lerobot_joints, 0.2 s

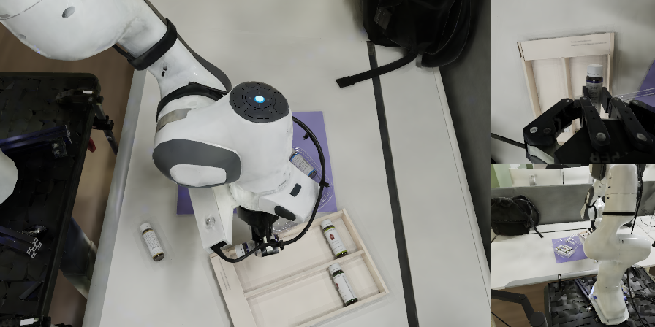R joints -14 24 2 -128 -15 154 -16, 540 -130 102, 2 -12 -99, -27 96 -12, 23. Camera 525 -445 878, -1 53 -85, 100 2 0
{"j1.pos": -14.3, "j2.pos": 24.4, "j3.pos": 2.0, "j4.pos": -128.1, "j5.pos": -14.6, "j6.pos": 154.2, "j7.pos": -15.7, "grip.pos": 26}

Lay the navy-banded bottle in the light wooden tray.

{"j1.pos": -16.3, "j2.pos": 26.1, "j3.pos": 3.2, "j4.pos": -125.6, "j5.pos": -13.9, "j6.pos": 154.6, "j7.pos": -20.6, "grip.pos": 0}
